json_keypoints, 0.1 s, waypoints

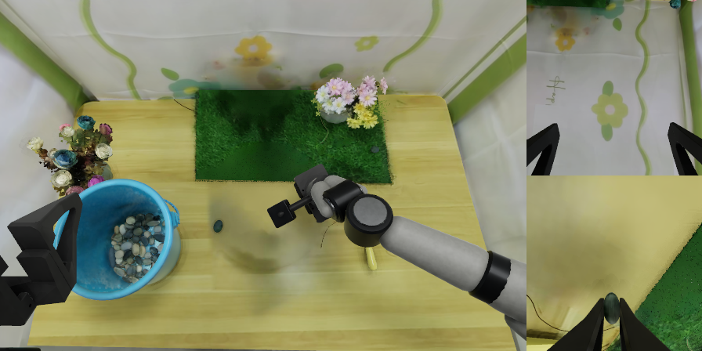R 402 -58 46, 15 9 -98, 86 47 18, 12. L 282 253 464, 80 -1 -60, 0 100 -2, 89. Camera 219 35 731, 33 2 -95, 1 -100 -2
{"right": {"points": [383.8, -69.3, 163.7, 388.0, -66.0, 42.8, 415.9, -50.9, 48.5]}, "left": {"points": [185.5, 253.7, 535.8, 281.6, 307.1, 463.0, 282.1, 198.1, 465.3]}}

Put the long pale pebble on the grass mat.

{"right": {"points": [483.2, -0.1, 183.6, 490.6, 6.1, 63.3, 512.5, 18.1, 67.9]}}
